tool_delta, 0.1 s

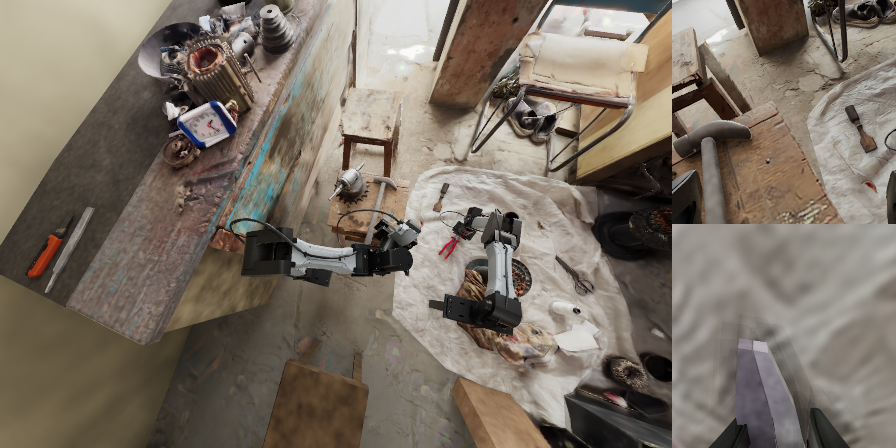R 578 1228 304, 16 99 5, 76 -9 -65, 26. L 138 654 206, 49 31 81, 78 24 -57, 79. Camera 804, -11 95 30, 99 12 0

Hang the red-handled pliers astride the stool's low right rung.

R499498500501501500474 L500500500500500500499
